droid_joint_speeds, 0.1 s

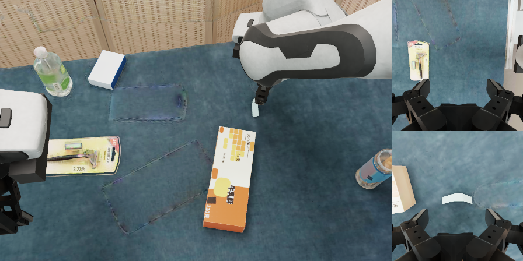R joints -12 30 21 -111 -16 138 -94, 613 -165 93, -2 0 -100, 92 -39 -2, 85. L joints 1 -41 1 -153 0 112 46, 329 258 324, 1 -1 -100, -100 -1 -1, 85. Camera 153 40 801, 45 -4 -89, -9 -100 0

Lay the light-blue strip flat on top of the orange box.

[0.03, 0.19, -0.06, 0.00, -0.12, 0.19, 0.09, 0.00, 0.00, 0.00, 0.00, 0.00, 0.00, 0.00, 0.00, 0.00]
